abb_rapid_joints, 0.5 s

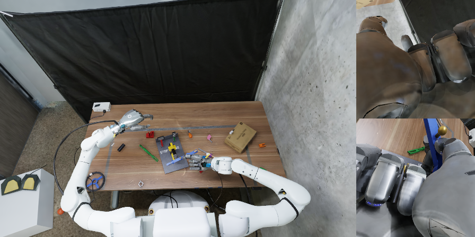R joints -13 -87 -57 -144 135 -22 -37, 406 -31 249, 13 99 -4, -13 5 99, 5, tips -35 -157 227, -36 -168 228, -13 -144 130, 6 -146 130, 25 -150 123. L joints 20 68 29 -93 7 -42 -8, 573 155 395, 29 -62 -73, 69 -39 61, 29, tips -36 143 235, -36 179 235, -12 143 138, 9 144 134, 28 149 125. Camera -86 2 1391, 56 -1 -83, -4 -100 -2
T_ROB_R: MoveAbsJ [-13.2,-86.8,-56.7,-143.8,135.5,-21.9,-36.9], vmax, fine, tool0;
T_ROB_R: g_MoveTo 5.0;
T_ROB_R: Set_thumb [-35.1,-156.6,226.7];
T_ROB_R: Set_index [-35.6,-168.2,228.0];
T_ROB_R: Set_middle [-13.3,-144.2,130.4];
T_ROB_R: Set_ring [6.0,-145.7,130.1];
T_ROB_R: Set_little [24.7,-150.5,122.7];
T_ROB_L: MoveAbsJ [20.3,67.6,28.7,-93.1,7.3,-41.9,-7.7], vmax, fine, tool0;
T_ROB_L: g_MoveTo 29.5;
T_ROB_L: Set_thumb [-36.4,143.0,235.3];
T_ROB_L: Set_index [-36.0,179.5,234.6];
T_ROB_L: Set_middle [-12.1,143.0,138.0];
T_ROB_L: Set_ring [8.6,143.9,133.7];
T_ROB_L: Set_little [28.3,149.4,125.4];

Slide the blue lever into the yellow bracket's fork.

T_ROB_R: MoveAbsJ [-20.8,-85.8,-61.7,-143.1,128.9,-15.1,-34.2], vmax, fine, tool0;
T_ROB_R: g_MoveTo 0.0;
T_ROB_R: Set_thumb [-35.0,-156.5,226.7];
T_ROB_R: Set_index [-35.4,-167.8,227.8];
T_ROB_L: MoveAbsJ [20.6,67.3,28.2,-93.1,7.4,-42.0,-8.0], vmax, fine, tool0;
T_ROB_L: g_MoveTo 32.1;
T_ROB_L: Set_index [-36.0,179.3,234.6];
T_ROB_L: Set_ring [8.7,143.8,133.7];
T_ROB_L: Set_little [28.3,149.5,125.3];
